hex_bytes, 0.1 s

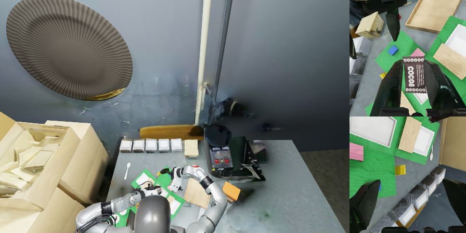R -35 924 366, -67 72 16, -70 -69 17, 81. L -73 923 286, 73 54 42, 16 47 -87, 24. Camera 1071, 1 75 66, 100 -1 0

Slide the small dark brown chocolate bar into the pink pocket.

7BB7B375D77B84D9A700286C7E494085880D701FFF
